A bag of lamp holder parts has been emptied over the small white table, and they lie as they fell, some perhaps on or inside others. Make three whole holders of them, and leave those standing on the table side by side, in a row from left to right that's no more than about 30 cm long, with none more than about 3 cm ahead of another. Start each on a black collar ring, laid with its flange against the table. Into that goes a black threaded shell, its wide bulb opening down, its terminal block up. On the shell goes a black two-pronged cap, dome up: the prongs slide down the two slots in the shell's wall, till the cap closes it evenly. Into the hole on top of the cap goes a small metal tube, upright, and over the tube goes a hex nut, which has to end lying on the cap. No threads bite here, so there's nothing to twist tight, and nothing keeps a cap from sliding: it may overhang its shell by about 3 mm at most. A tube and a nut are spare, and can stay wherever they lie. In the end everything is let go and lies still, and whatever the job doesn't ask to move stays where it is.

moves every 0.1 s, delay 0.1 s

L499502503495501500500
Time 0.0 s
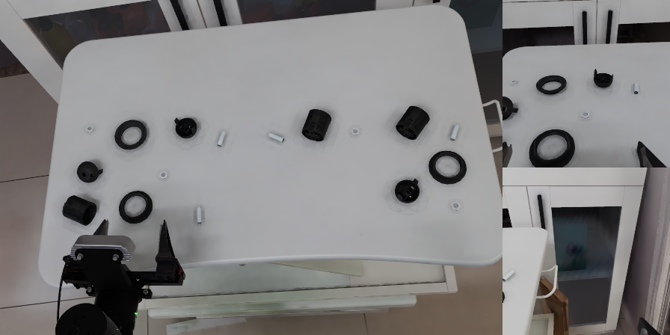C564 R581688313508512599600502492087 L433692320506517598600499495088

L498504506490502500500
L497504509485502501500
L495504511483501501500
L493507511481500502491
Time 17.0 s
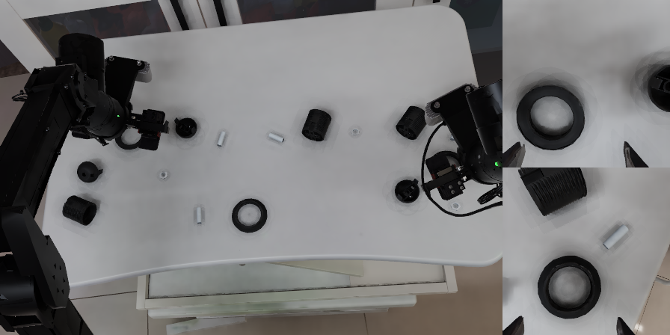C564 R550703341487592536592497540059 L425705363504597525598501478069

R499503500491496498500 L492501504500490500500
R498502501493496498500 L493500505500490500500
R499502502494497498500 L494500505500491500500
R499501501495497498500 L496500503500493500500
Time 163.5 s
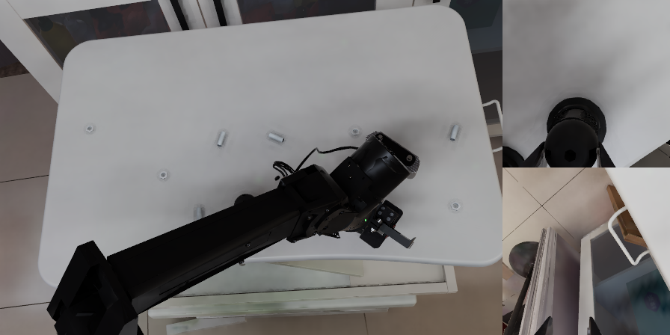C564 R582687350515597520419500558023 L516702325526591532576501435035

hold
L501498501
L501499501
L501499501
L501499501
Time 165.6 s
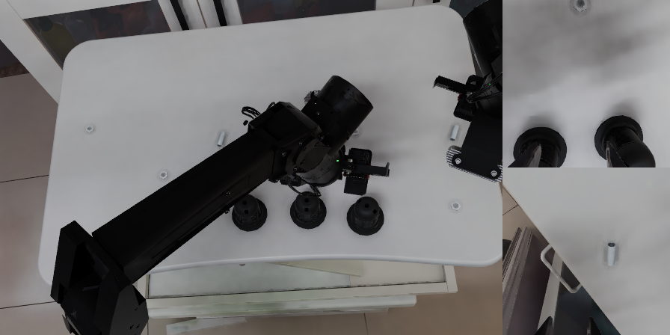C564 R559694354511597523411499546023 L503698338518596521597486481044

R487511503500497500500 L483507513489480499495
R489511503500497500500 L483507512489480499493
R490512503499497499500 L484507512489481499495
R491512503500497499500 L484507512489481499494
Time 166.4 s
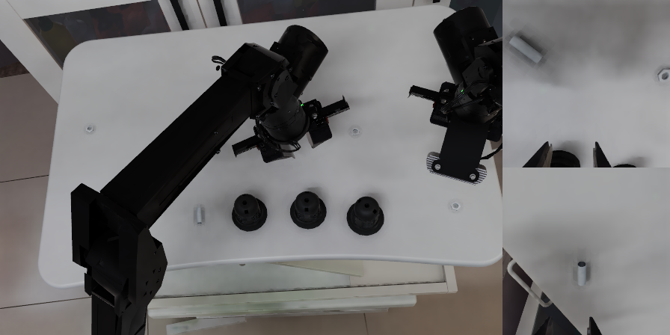C564 R553700356509597524408499539023 L492700351514599507593484532028

R495512502499496499500 L484508511488481499495
R497512502499497500500 L484507509488481499495
R499512500499497500500 L485506508489481499500
R499508500 L487506507489481499500
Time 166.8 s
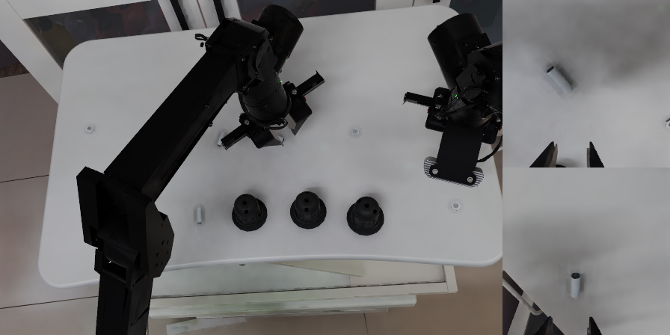C564 R552703356508597524406500535023 L486702357516599499583487555022

R499505500 L489506506489482499500
R500503501 L493505500491488500500
R500503500 L494504499491488500500
R499503500 L495504500491488500500
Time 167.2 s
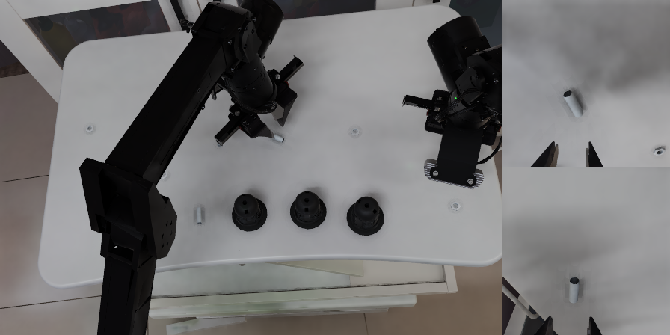C564 R552704356508597524406500534023 L483703360518598494572492569022

R499503500 L495505500492488500500
R500503500 L493505500493490500500
R500503500 L495503502495491500500
L497503503495492499500
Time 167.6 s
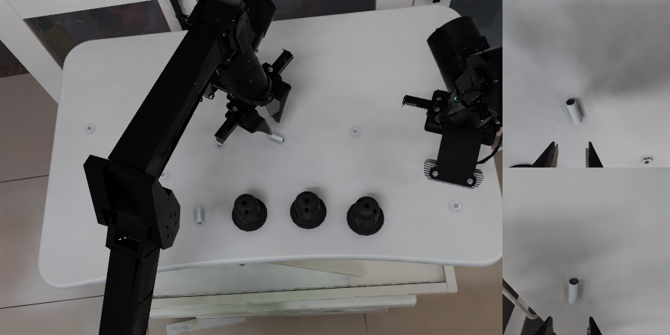C564 R551704356508597524406500534023 L481703362519598491563495577022

L496505502495492500500
L498505499495494500500
L499503497496497500500
L499502496497499500500
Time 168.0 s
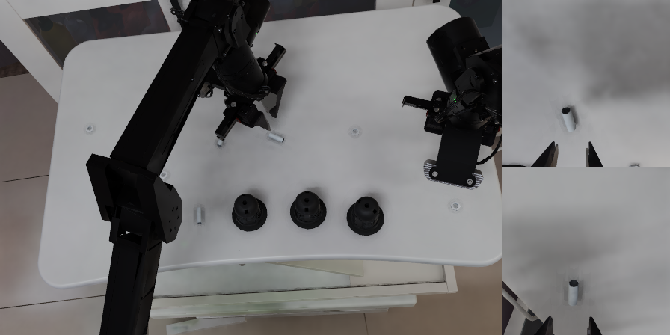C564 R551704356508597524406500534023 L481704364521597490557496582022

L499503496497499501500
L499503496497499501500
L499503496497499501500
L499502497
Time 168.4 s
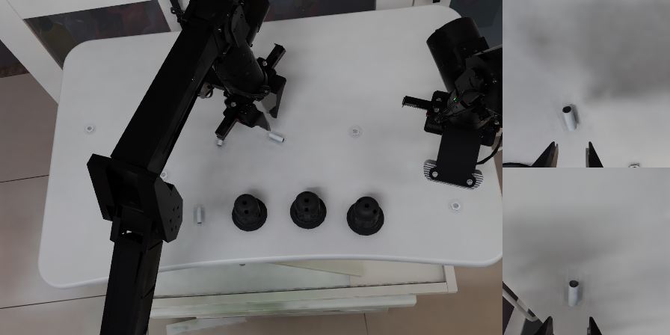C564 R551705356508597524406500534023 L480704364521597489557497582022

L500501498
hold
hold
R500503501
R500505502500502500500
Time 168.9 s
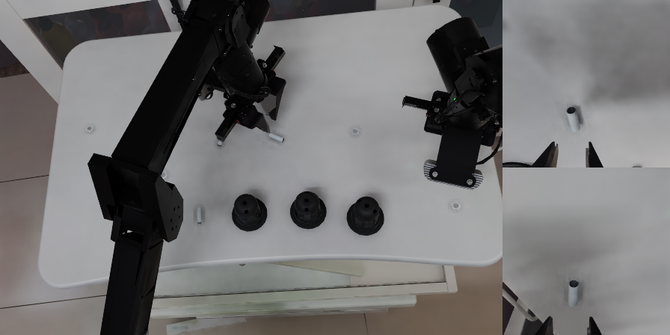C564 R551705356508597524406500534023 L480704363520597488556499583022

R500507502
R500505502501502500500
R500505502
R500506502501502500500
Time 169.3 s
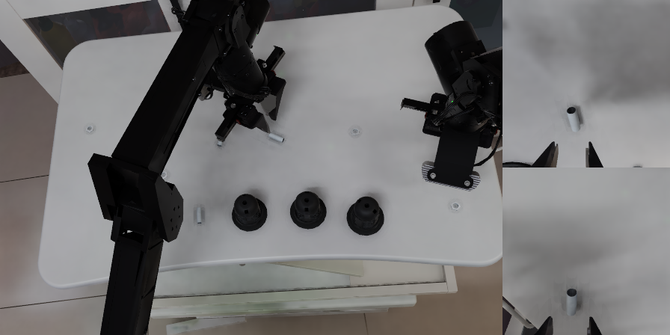C564 R551707357508597524406499534023 L480704363520597488556499583022

R501507502
R501505501
R501504501
R501506502
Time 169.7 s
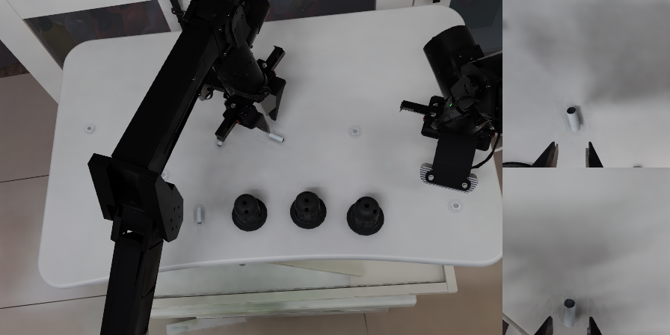C564 R551710357508597524406499535023 L480704363520597488556499583022

R501507502
R501505501
R501503501
R501503501500502500500
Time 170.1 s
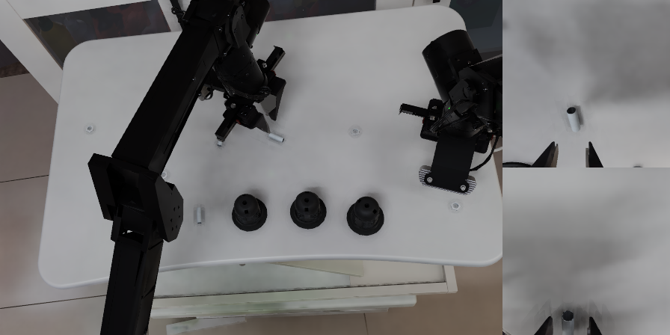C564 R551712357508597524406499535023 L480704363520597488556499583022

R502502500
hold
R501500500500501499493
R501500500500501499493
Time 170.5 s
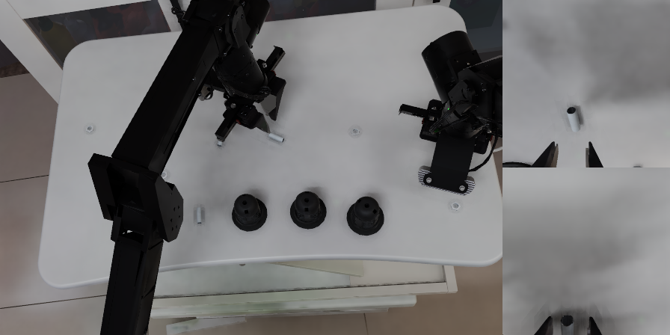C564 R551712357508597523407499535020 L480704363520597488556499583022

R502500500500501499492
R502500500500501499495
R501500500500500500484
R501500499500500500486
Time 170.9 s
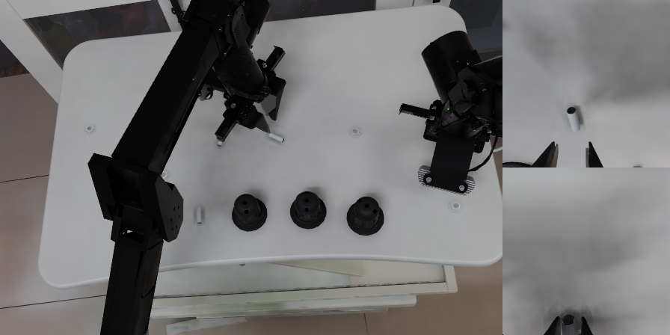C564 R551712357509597524407500536007 L480704363520597488556499583022

R500500499500500500494
R500500500500500500494
R500500499500500500494
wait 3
R498495498499502502494
R497489496498504505494
R493483491497508512494
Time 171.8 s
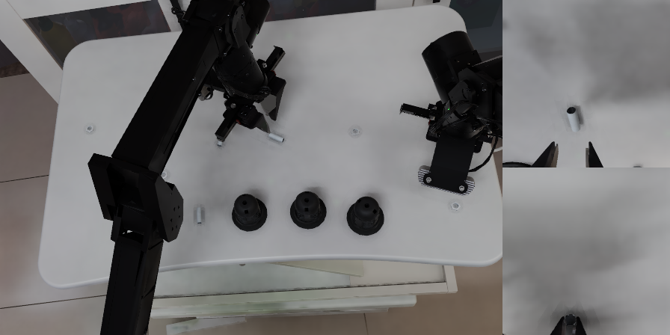C564 R552712356508597521408500538007 L480704363520597488556499583022

R488477490498511517494
R484476488499513519494
R482480486498514520494
R481483484498514520494
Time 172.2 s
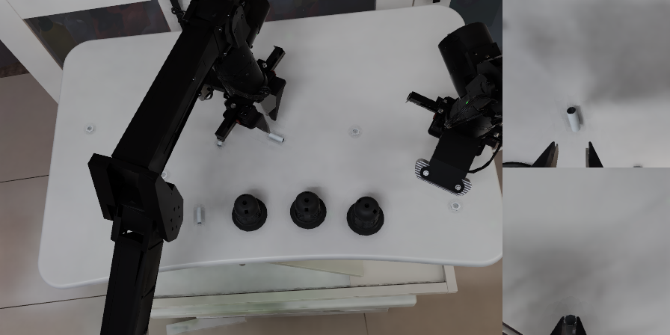C564 R548705351492598520417482552007 L480704363520597488556499583022

R479484485499514520494
R479484486499514520494
R479485486499513520494
R479485485499513520494
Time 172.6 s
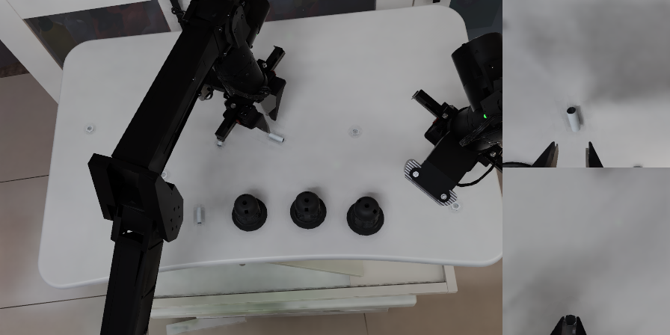C564 R543701345476595520431469565007 L480704363520597488556499583022

R479485485499513521494
R478485485499513521494
R478485485499513521494
R478485485499513521494
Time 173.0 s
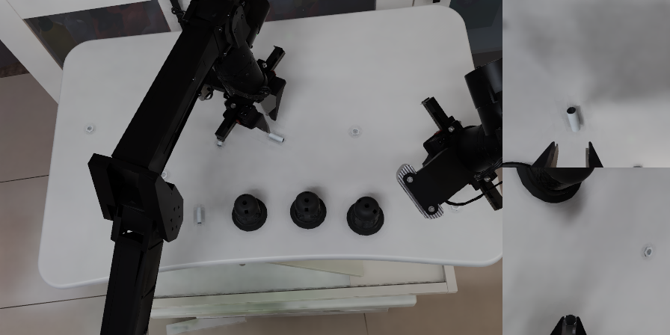C564 R536697337458587525454456577007 L480704363520597488556499583022

R478485486499514521494
R478485486499513521494
R478485486499513521494
R479485487499513521494
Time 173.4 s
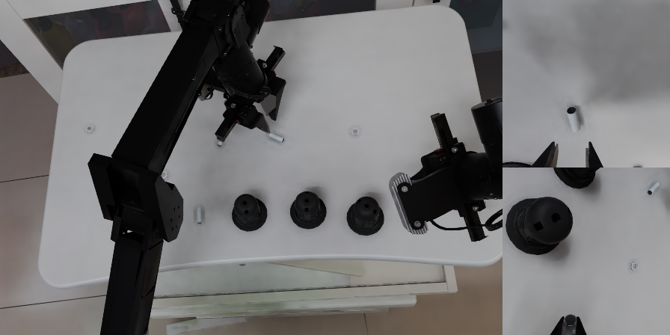C564 R530695330445577532479450584007 L480704363520597488556499583022

R480485488499513521494
R482485490499512521494
R484485491499512521494
R485485493500512521494
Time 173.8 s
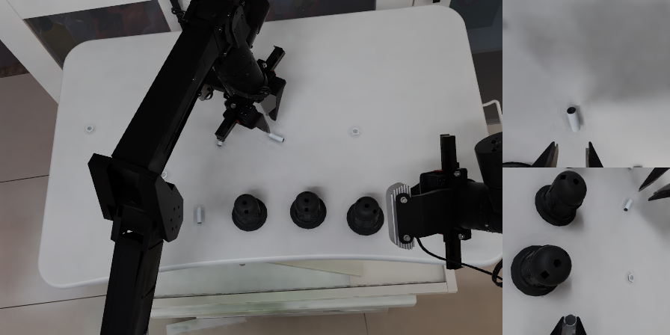C564 R525693325436565541505450587007 L480704363520597488556499583022

R486486495500512520494
R490487500501509514494
R493490501501506510494
R495493499501504508494
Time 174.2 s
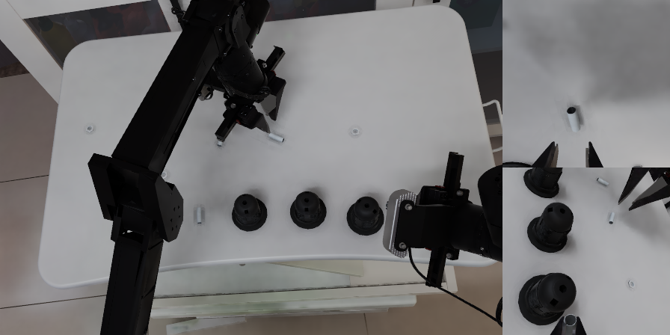C564 R523692322432555548523454586007 L480704363520597488556499583022

R495496497500503507494
R495495497500503507494
R495495497501503507494
R495494499501502506494
